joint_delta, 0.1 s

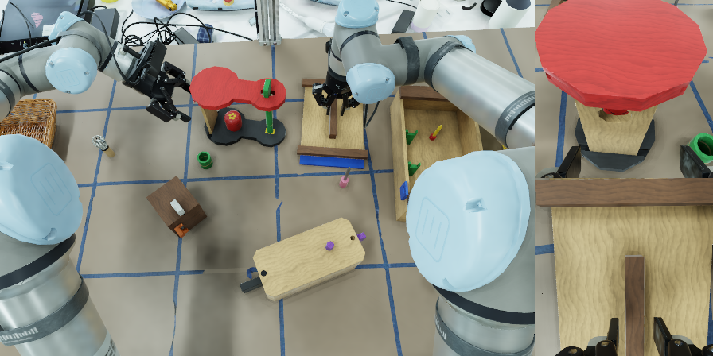R joints 96 -49 77 -119 -91 13, 709 -165 56, 1 0 -100, -13 -99 0, 34. L joints -79 -132 -74 -84 49 115, 706 203 107, -13 -69 -72, -99 13 4, 84. Camera 174 -3 817, 41 3 -91, -3 -100 -4

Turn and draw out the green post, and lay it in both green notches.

R500500500500500500499 L510455585392465608500
